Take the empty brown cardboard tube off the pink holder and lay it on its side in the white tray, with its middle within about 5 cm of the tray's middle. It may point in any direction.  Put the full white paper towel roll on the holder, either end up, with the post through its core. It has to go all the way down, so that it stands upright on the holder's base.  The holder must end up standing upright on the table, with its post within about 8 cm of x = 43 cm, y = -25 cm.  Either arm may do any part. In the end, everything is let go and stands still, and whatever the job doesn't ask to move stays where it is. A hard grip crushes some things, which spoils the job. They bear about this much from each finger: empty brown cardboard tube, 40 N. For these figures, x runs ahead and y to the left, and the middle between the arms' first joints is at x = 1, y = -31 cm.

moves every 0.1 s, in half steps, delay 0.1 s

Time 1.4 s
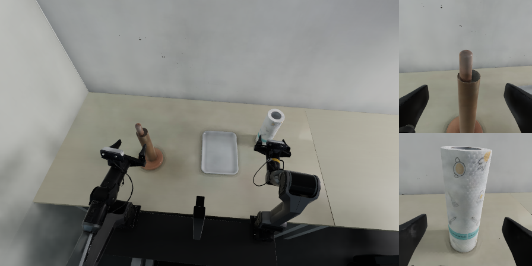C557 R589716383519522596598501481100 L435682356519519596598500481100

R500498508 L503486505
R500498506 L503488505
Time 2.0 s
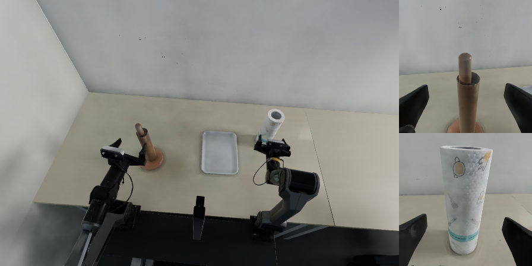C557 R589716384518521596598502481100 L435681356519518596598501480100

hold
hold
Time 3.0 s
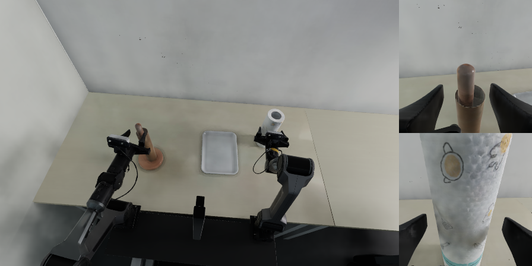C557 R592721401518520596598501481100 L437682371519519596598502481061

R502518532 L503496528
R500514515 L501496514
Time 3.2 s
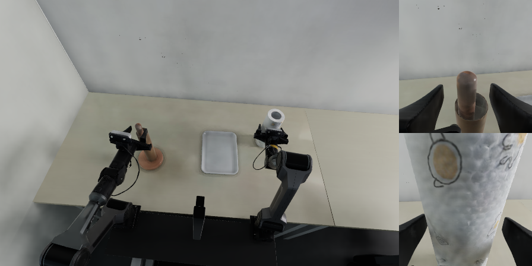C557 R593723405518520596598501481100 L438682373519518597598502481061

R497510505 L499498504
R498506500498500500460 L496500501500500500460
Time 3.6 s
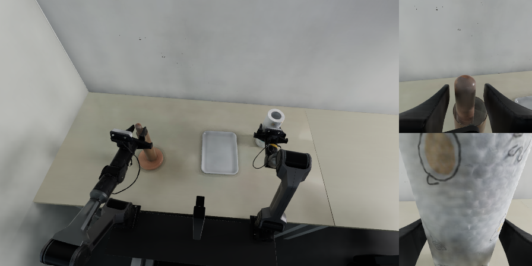C557 R593723405518520596598502481081 L439681374520518596598502480026

R498504499498500500460 L496500499500500498474
R498504499498500500460 L498500499500500498475
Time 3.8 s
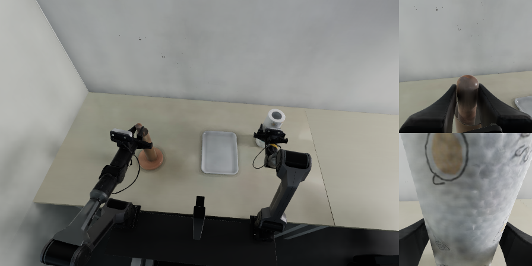C557 R593723405518520596598502481081 L438681374519518596598502480026

R500504500498500500460 L498500500500500500475
R500500500 L498488500
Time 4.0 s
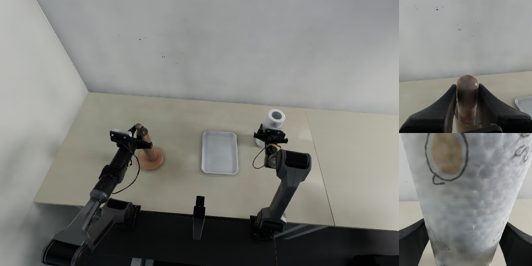C557 R593723405518520596598502481080 L438681374519518596598502480026

R500494498 L500476498
R500482498 L503464505
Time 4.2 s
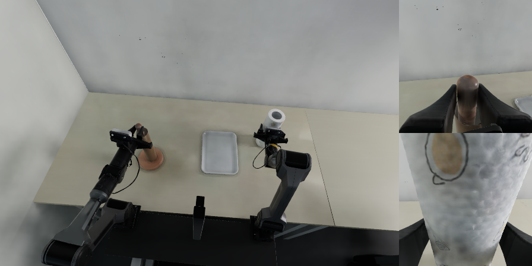C557 R593723406518520596598502481080 L438681374519519596598501480026

R500470498 L509454510502502500490
R500448498 L526454529504508499490
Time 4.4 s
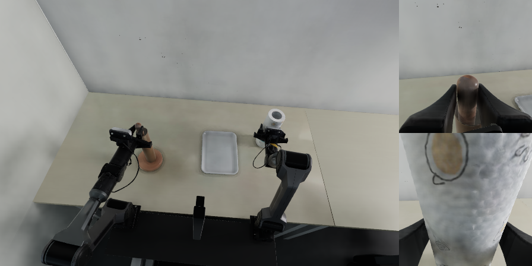C557 R593723405518523596598502481080 L438680375518522596598502481026

R500428500 L544458545508512498490
R501404504506500499490 L563464560510516498490
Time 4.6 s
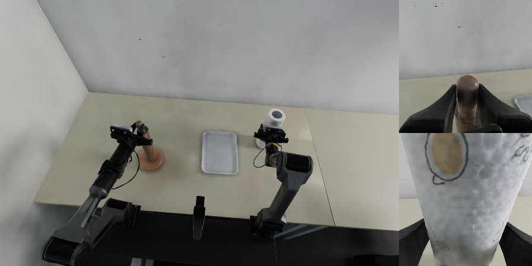C557 R593720405518525595598502481080 L441679378521524595598502478026

R501390504508500498490 L575464568512518497490
R501386504508500498490 L586460571514520497490
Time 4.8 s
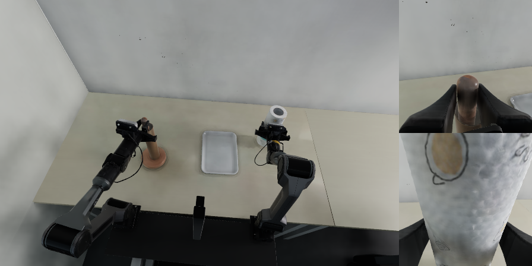C557 R593713405518525595598502481080 L446680384526525593596502473026

R500384502508500498490 L589460568511520495490
R500384502506500499490 L595460565513520495490
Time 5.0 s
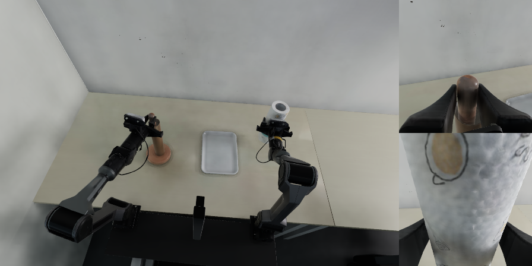C557 R593706405518524595598502481080 L454681390531526591595502468026

R500384500506500499490 L598458562513518495490
R500384500506500499490 L601456557513518495490
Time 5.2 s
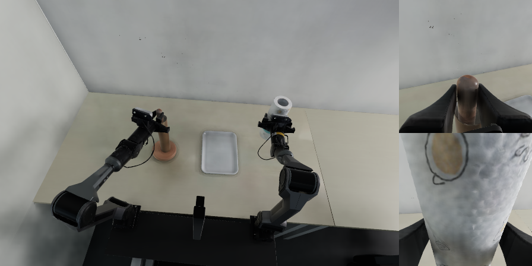C557 R593698406518524595598502481080 L462680395536525590593502462026

R500384498508500498490 L602460553511518495490
R500384498508500498490 L587460542511516495490
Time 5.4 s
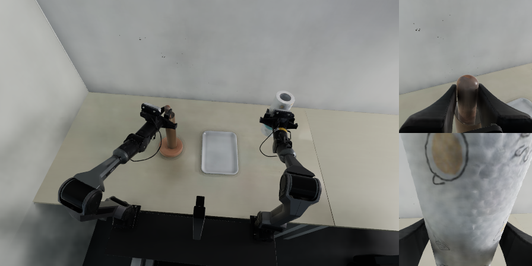C557 R593690406517524595598502482080 L470680400540526588591502458026

R499384496508500498490 L574460533513514495490
R501382496506500499490 L548474519513508493490
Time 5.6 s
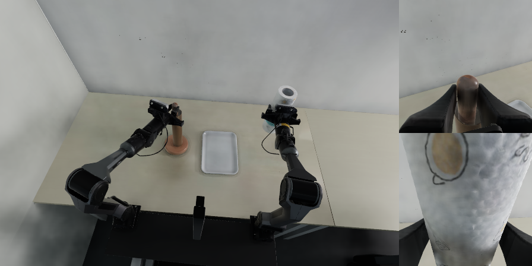C557 R592683407517524595598502482080 L477680403544526586589501454026

R501382496506500499490 L527492510513506495490
R501380496506500499490 L513498503511504495490
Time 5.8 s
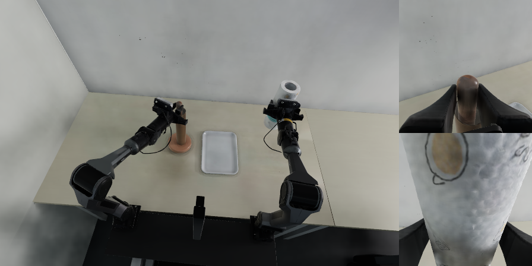C557 R592675407517525595598502482080 L479681404545524586588502453026

R500382494507500496490 L506504500509502496490
R500382492507500496490 L503504497505502497490
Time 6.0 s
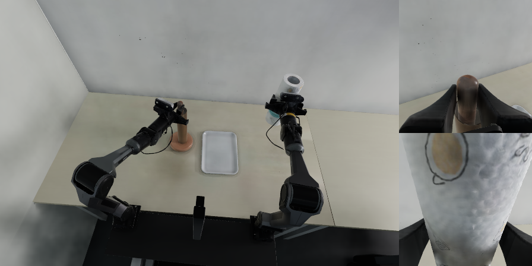C557 R592667407517525595598502482080 L480681405546522586588502453026

R500382492507500496490 L503504497
R500386492508500498490 L503502495502502500540
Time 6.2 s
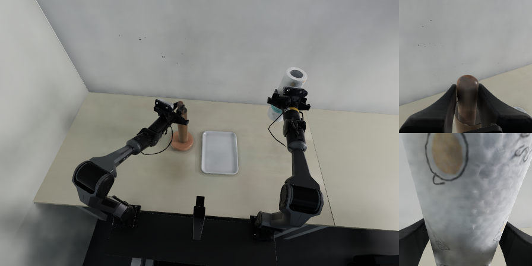C557 R592659408517525595598502482080 L480681405546521586588502453026

R499388490508500498490 L503502495502500500540
R502404491506500499490 L501504496500500500540
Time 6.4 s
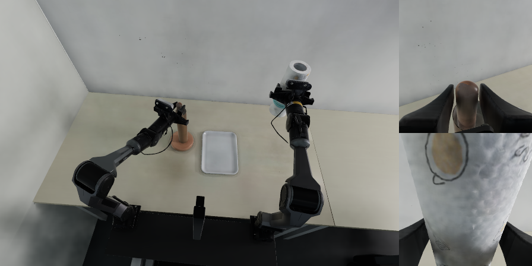C557 R592651408517523596598502482080 L480680405546519587588502453053

R502418493 L503506495500502500534
R503440495 L501510496498500500519
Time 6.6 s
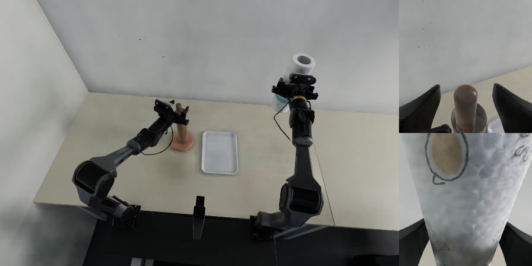C557 R592644407517523596598503482080 L480681405546519587588502453081

R505454497 L501510498498500500507
R505468497 L502532500
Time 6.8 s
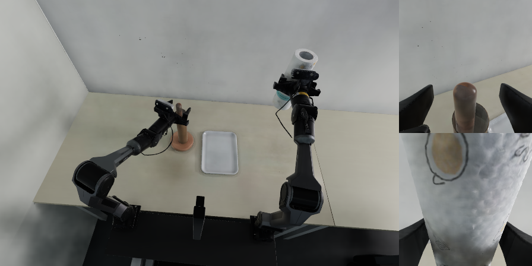C557 R592641407517523596598503482080 L480681404546520586588502452087

R505476497 L502556501
R505480497505502497490 L504590501
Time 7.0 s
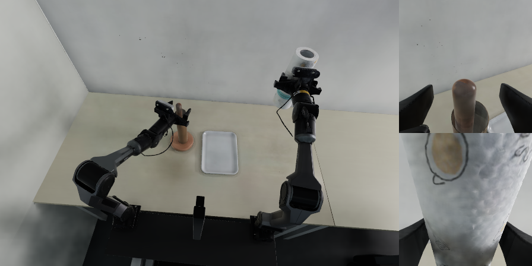C557 R592640407517524596598503482080 L480685404546520586588502452087

R505480497505502497490 L507612502
R505480497505500497490 L507620502
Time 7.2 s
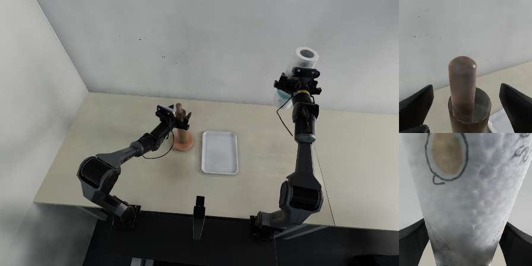C557 R592641407517524596598502482080 L481695404547521586588502452087

R505480497505500497490 L507620502
R503482497505500497490 L507604502
